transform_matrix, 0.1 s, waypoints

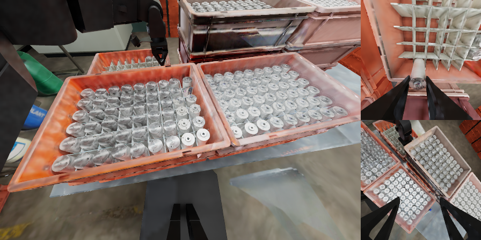R 532 -253 527, 45 33 -83, 81 -55 22, 83. L 709 114 160, 1 1 -100, 98 18 1, 34. Base. Camera 218 25 444, 50 0 -87, 0 -100 0
right matrix: 0.382 0.807 0.450 0.532 0.769 -0.547 0.329 -0.253 0.512 0.221 -0.830 0.527; gripper: 0.083
left matrix: -0.180 0.984 0.007 0.709 0.984 0.180 0.010 0.114 0.008 0.009 -1.000 0.160; gripper: 0.034
base: 0.000 0.000 0.000

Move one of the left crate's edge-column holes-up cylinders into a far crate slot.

right matrix: 0.389 0.802 0.453 0.532 0.765 -0.555 0.327 -0.253 0.513 0.220 -0.830 0.526; gripper: 0.085
left matrix: -0.185 0.983 0.001 0.709 0.983 0.185 0.000 0.113 0.000 0.001 -1.000 0.156; gripper: 0.019
base: -0.001 0.000 0.000
